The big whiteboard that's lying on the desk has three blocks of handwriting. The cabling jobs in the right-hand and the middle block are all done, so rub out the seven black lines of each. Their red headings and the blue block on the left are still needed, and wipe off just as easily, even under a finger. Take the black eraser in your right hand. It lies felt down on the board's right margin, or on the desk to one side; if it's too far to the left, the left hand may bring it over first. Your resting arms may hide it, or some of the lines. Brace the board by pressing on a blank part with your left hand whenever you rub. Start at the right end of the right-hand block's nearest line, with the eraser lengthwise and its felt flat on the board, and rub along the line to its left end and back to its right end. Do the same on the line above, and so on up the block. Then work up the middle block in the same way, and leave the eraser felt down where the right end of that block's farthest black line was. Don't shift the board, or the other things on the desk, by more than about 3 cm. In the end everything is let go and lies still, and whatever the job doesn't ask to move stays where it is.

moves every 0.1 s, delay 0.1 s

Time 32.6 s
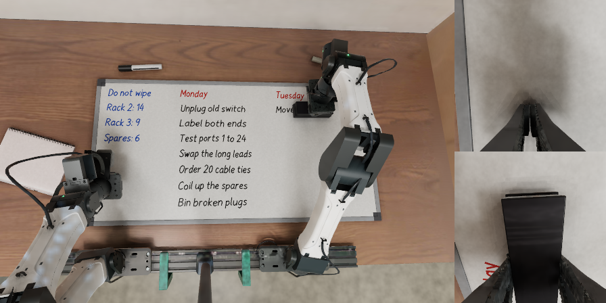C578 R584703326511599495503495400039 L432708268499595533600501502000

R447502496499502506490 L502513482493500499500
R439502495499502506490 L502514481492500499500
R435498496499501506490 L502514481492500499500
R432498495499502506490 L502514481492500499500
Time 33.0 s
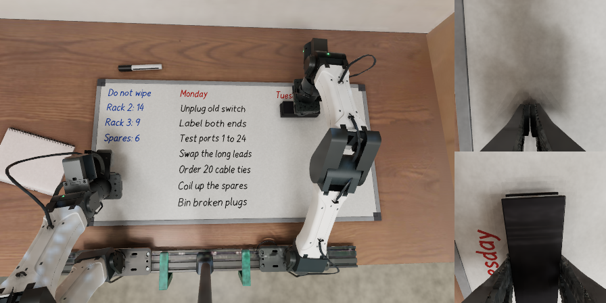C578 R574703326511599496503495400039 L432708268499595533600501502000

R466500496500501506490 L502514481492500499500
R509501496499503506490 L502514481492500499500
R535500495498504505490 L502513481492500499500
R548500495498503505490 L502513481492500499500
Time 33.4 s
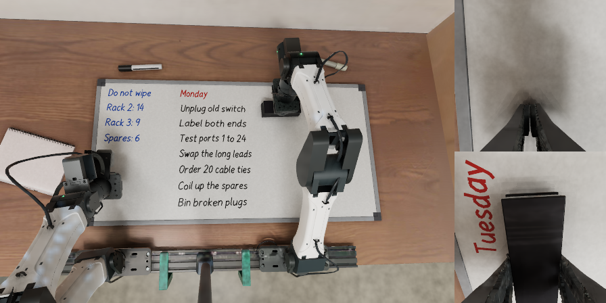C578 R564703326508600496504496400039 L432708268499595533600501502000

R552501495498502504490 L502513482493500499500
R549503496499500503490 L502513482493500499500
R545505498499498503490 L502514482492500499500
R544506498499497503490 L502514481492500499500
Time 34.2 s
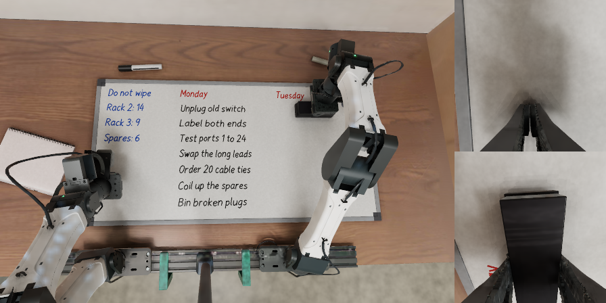C578 R593703327505600496501496400039 L432708268499595533600501502000

R536509498 L502514482492500499500
R531507497 L502514482492500499500
R529509497 L502513482493500499500
R530508496 L502513482493500499500
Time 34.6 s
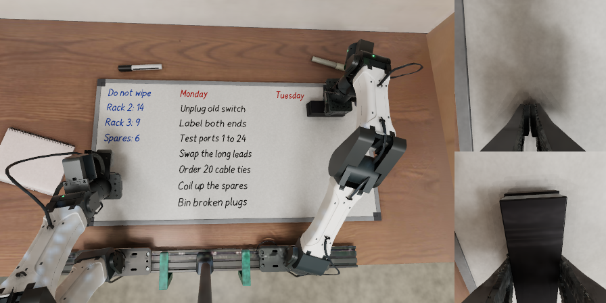C578 R601703328505600497503497400039 L432708268499595533600501502000

R530507495 L502513481492500499500
R527509495 L502514481492500499500
R524509495 L502514482492500499500
R522510495 L502514482492500499500
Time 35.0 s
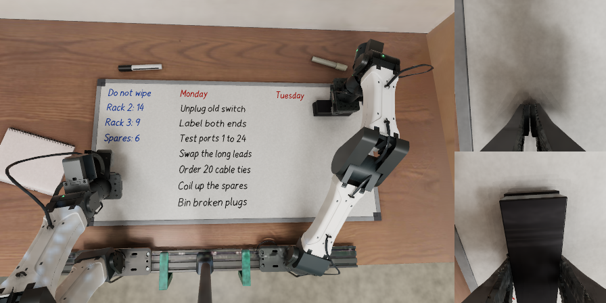C578 R605703328504600497503497400039 L432708268499595533600501502000

R523510494 L502513482493500499500
R523509493 L502512482493500499500
R523509493 L502513481492500499500
R519509493 L502514481492500499500
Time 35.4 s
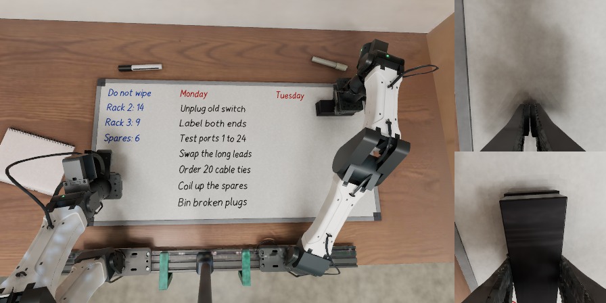C578 R608703329504600497503497400039 L432708268499595533600501502000

R516508494 L502514482493500499500
R514508493 L502513482492500499500
R515507493 L502514481492500499500
R500500500500500500490 L502513482492500499500
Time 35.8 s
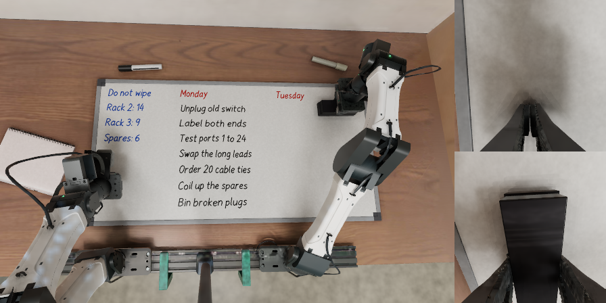C578 R609703329504600497503497400039 L432708268499595533600501502000

L502513482493500499500
R501500498 L502513482493500499500
R503501497 L502514481492500499500
R503501497 L502514481492500499500
R503500497 L502514481492500499500
R503501497 L502514481492500499500
R503500497 L502514481492500499500
R503500497 L502513482492500499500
R503501497 L502513482492500499500
R503501497 L501513482493500499500
R503501497 L501512483493500500500
R503501497 L502513482493500499500
R503492497 L502514482492500499500
R503482497 L502514481492500499500
R501478496500497500490 L502514481492500499500
R499476499503493499490 L502513482493500499500
R490479490503483499490 L502513481492500499500
R480478481503473500490 L502514481492500499500
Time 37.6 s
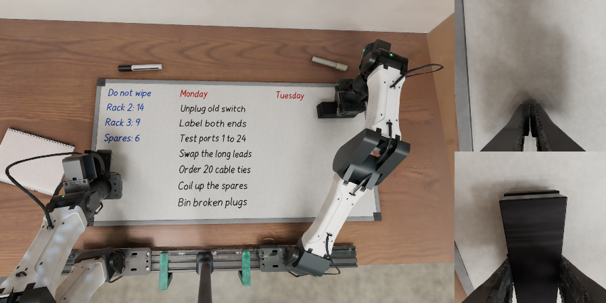C578 R608702325504600493508493401039 L432708268499595533600501502000

R468475470504459501490 L502514482492500499500
R460476464504449501490 L502514482492500499500
R454475459504441501490 L502513481492500499500
R452476459504437502490 L502513482493500499500
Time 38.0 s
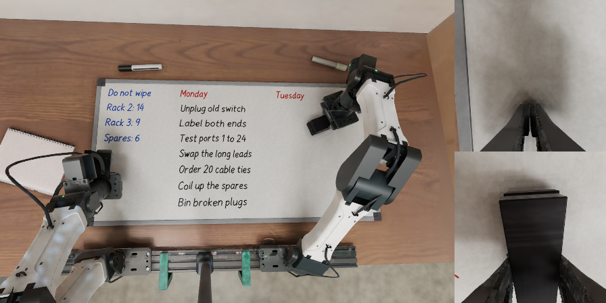C578 R597702314505600495543493410039 L432708268499595533600501502000

R451478459504435502490 L502513483493500499500
R451481459504434503490 L502513481492500499500
R450483459504433504490 L502513481492500499500
R449485459504433504490 L502513482493500499500
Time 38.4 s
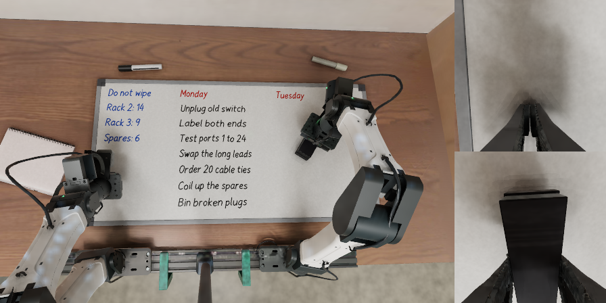C578 R580699295506600498592494461039 L432708268499595533600501502000

R448486459504433504490 L502513482493500499500
R447487459503433505490 L502514481492500499500
R448488459503433505490 L502514481492500499500
R447489460503434506490 L502514481492500499500
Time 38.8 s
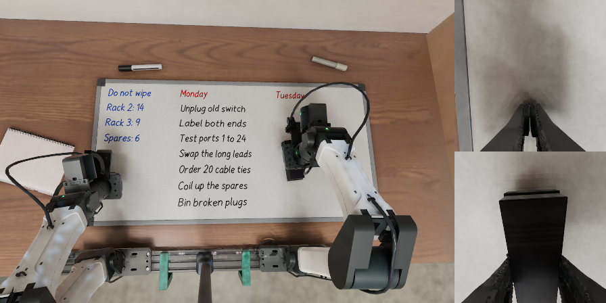C578 R566698281504600499598496520039 L432708268499595533600501502000

R447490459503434506490 L502514481492500499500
R446491458502435506490 L502514481492500499500
R448492456501437506490 L502513482492500499500
R449493456500440506490 L502513482492500499500
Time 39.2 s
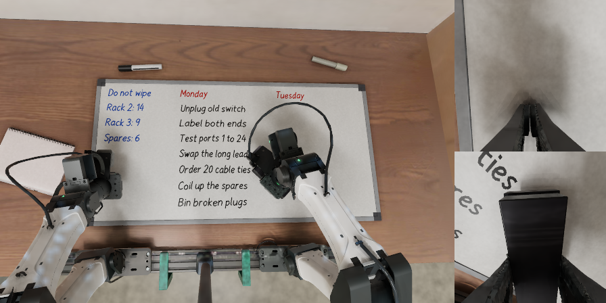C578 R548696265502600502556497583039 L432708268499595533600501502000

R457498461500448506490 L502513482493500499500
R463503467499456505490 L501512483493500499500
R474508475499469505490 L502513482493500499500
R480510484499478505490 L502514482492500499500
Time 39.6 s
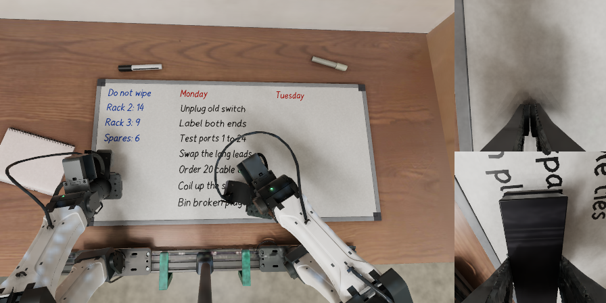C578 R537699253501600501509499600039 L432708268499595533600501502000

R488509490499488505490 L502514481492500499500
R492508494498493505490 L502513481492500499500
R495507494497497504490 L502513482493500499500
R495505494496498503490 L502513482493500499500
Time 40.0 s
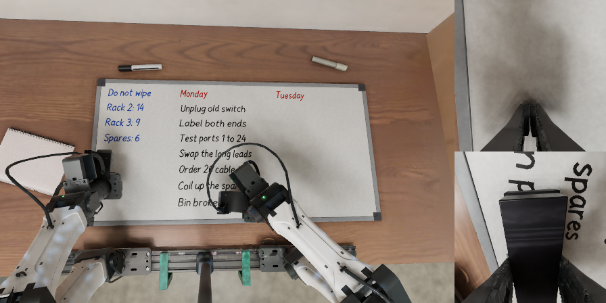C578 R535702252500600502500498600039 L432708268499595533600501502000

R496503494496498503490 L502514481492500499500
R496503494496498503490 L502514481492500499500
R496503494496498503490 L502514481492500499500
R496503493496498503490 L502514481492500499500
R496503493496498503490 L502514481492500499500
R496503493496499503490 L502513481492500499500
R496503493496499503490 L502513482492500499500
R496503493496499503490 L502513482493500499500
R490503493496498503490 L502513483493500499500
R484503493496498503490 L502514482492500499500
R476502493496499503490 L502514481492500499500
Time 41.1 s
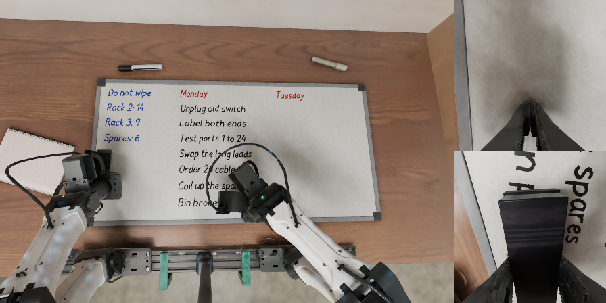C578 R534702252500600503498497600039 L432708268499595533600501502000

R470501494495500503490 L502513481492500499500
R461500494495501503490 L502513482493500499500
R453501494495502504490 L502513482493500499500
R451498494495503505490 L502514481492500499500
